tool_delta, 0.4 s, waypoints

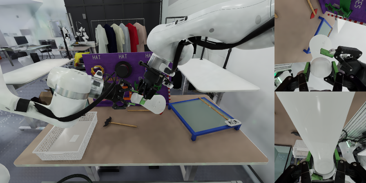R 1 332 513, -45 88 -19, 36 -2 -93, 47. L -26 314 504, 81 49 32, 27 -79 55, 51. Camera 558, -2 48 88, 100 4 0

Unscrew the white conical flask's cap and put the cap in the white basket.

R500500500500500500460 L502497501501501438460
